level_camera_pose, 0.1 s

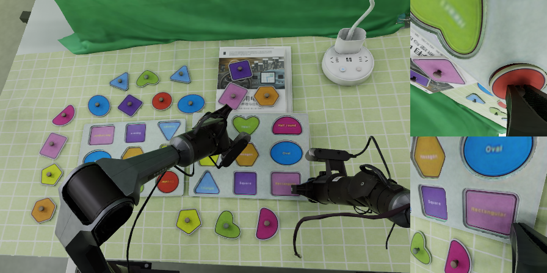R 144 813 218, -38 88 27, 92 39 5, 1. L -89 777 384, -15 83 54, -72 28 -64, 12. Camera 837, -11 90 41, 99 12 0
R536703305462588527592539505001 L478694346485583554428528436012

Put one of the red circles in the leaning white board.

R537704304463589526593538504002 L477695346485584553429527436032
